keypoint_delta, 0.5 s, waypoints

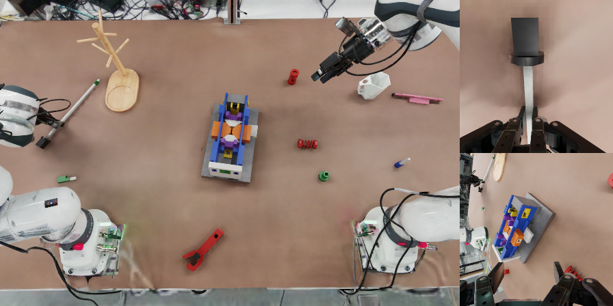R 291 766 538, -64 72 -26, 62 69 37, 70. L -710 1019 506, 12 97 21, -88 0 48, 10. Camera 1039, 0 94 34, 100 0 0

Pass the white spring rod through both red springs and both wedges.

R500500500497497499503503502 L503499501475499512523499486
